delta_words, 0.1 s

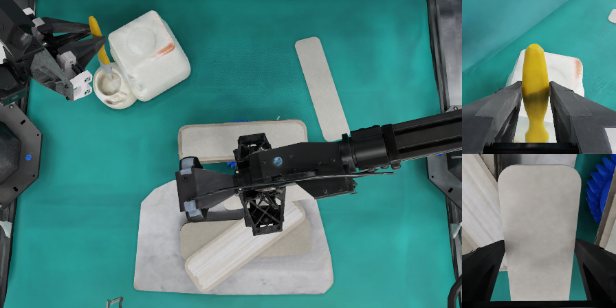R 46 701 81, 2 100 1, -15 0 99, 55. L -221 605 317, 68 40 62, 68 -1 -73, 20. Camera 811, 0 98 20, 100 0 0

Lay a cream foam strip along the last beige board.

R left 20 down 8 near 36 ccw 8 close 4 L left 1 down 10 away 1 cw 1 tipleft 1 close 3
